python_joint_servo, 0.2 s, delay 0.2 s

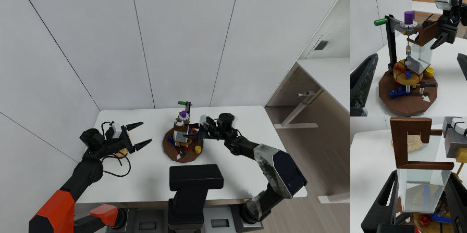R joints 29 96 -58 -28 48 -10, 305 -28 233, 22 97 -14, 98 -22 0, 47. L joints -13 71 -52 -17 -50 3, 256 147 313, 45 -89 -3, -89 -45 1, 89. Camera -75 21 831, 62 0 -79, -3 -100 -2
right.servo_j([0.504, 1.682, -1.008, -0.485, 0.835, -0.173])
right.gripper.move(0.047)
left.servo_j([-0.223, 1.246, -0.901, -0.304, -0.876, 0.055])
left.gripper.move(0.089)

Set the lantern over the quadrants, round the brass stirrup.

right.servo_j([0.460, 1.727, -1.076, -0.441, 0.885, -0.207])
right.gripper.move(0.002)
left.gripper.move(0.090)
